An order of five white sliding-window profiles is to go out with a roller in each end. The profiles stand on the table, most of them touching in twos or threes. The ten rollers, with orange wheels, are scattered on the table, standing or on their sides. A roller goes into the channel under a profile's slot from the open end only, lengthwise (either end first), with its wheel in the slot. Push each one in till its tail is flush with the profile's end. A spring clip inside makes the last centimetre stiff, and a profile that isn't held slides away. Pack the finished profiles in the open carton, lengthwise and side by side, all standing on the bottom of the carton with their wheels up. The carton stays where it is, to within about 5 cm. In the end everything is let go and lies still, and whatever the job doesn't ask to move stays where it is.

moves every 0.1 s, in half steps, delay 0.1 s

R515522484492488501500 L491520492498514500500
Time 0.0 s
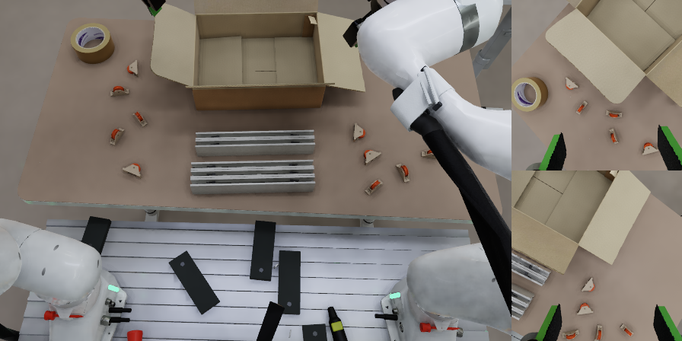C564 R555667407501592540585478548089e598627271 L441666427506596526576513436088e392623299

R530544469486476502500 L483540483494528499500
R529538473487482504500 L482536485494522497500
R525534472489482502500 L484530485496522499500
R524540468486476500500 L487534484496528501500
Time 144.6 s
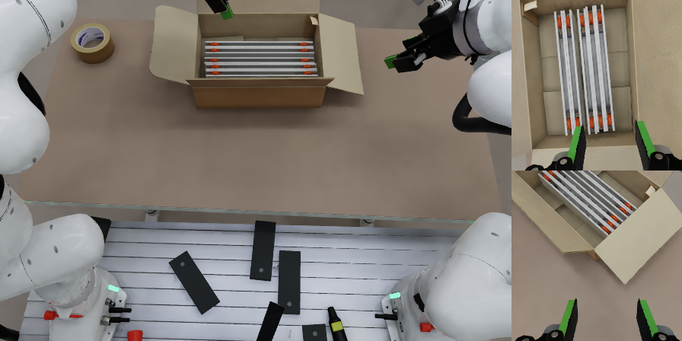C564 R570683406458581542571500571061e647645271 L483683440530595501502500400052e401628336

done
